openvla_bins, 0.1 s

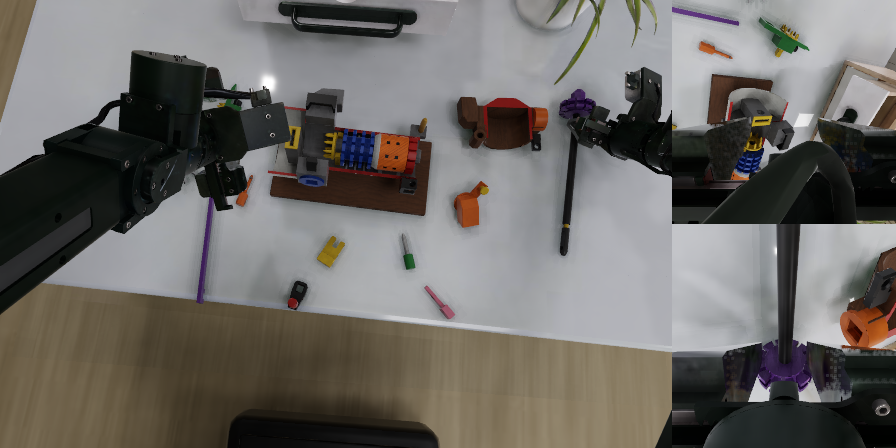R 411 -161 801, -30 -37 88, -90 -20 -39, 36. L -140 -121 609, 14 -32 94, -19 -94 -29, 69. Camera 773, 0 -24 -97

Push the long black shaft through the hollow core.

127 127 130 128 128 128 109 128 128 128 128 128 128 211
